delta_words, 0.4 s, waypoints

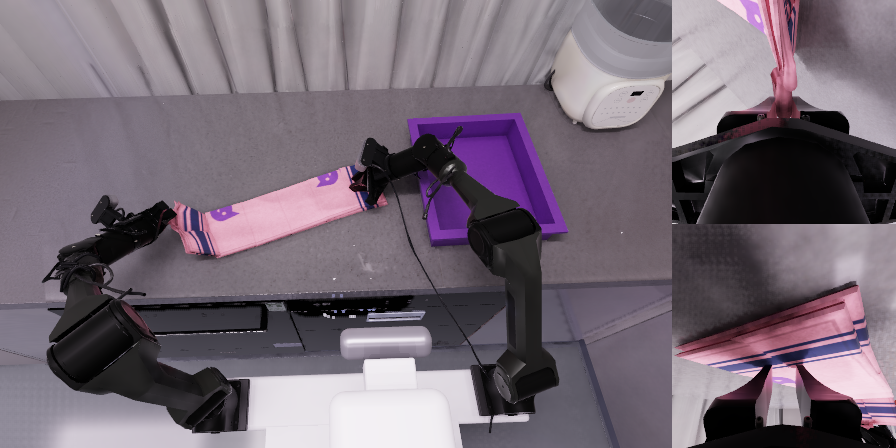R 37 792 569, -69 71 16, -23 0 -97, 21. L -390 734 442, 29 58 76, -68 68 -26, 12. Camera 817, -2 87 50, 100 2 0

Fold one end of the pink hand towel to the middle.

R left 7 up 24 near 12 ccw 2 tipleft 2 close 1 L left 5 up 13 away 8 tipaway 3 ccw 2 tipright 1 close 12
